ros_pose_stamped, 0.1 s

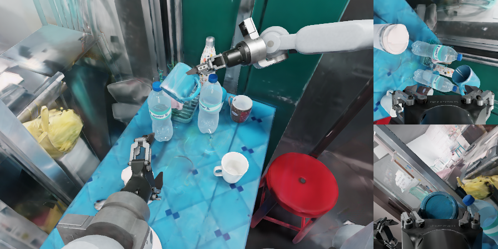R 587 -141 340, 40 91 -12, 60 -36 -72, 76. L 463 75 310, 51 -73 -45, 43 -24 87, 102. Camera 209 239 780, 44 -45 -78, -71 -70 0
right_pose: {position: {x: 0.5867, y: -0.1406, z: 0.3405}, orientation: {x: -0.738, y: -0.131, z: -0.367, w: 0.552}}
right_gripper: {position: 0.0757}
left_pose: {position: {x: 0.4625, y: 0.0750, z: 0.3103}, orientation: {x: 0.780, y: 0.344, z: 0.101, w: 0.513}}
left_gripper: {position: 0.1017}

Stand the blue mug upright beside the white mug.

right_pose: {position: {x: 0.5505, y: -0.1045, z: 0.3379}, orientation: {x: -0.688, y: -0.071, z: -0.374, w: 0.618}}
right_gripper: {position: 0.0347}
left_pose: {position: {x: 0.4773, y: 0.0431, z: 0.3361}, orientation: {x: 0.730, y: 0.390, z: 0.056, w: 0.559}}
